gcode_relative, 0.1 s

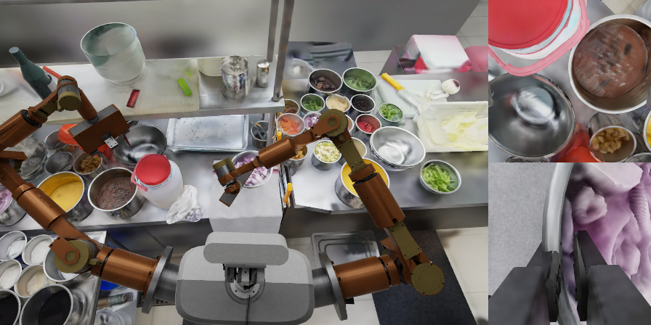R 366 30 160, 50 -5 -86, 72 -53 45, 5. L 389 462 338, -10 -10 -99, -72 70 0, 83. Camera -134 -2 1154, 51 1 -86, 3 -100 0

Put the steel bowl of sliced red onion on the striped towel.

T1 G91 G1 X-0.5 Y4.8 Z-21.5 A-0.2 B-0.2 C1.6 S0.0
T2 G91 G1 X0.0 Y0.0 Z0.0 A0.0 B0.0 C0.0 S84.0
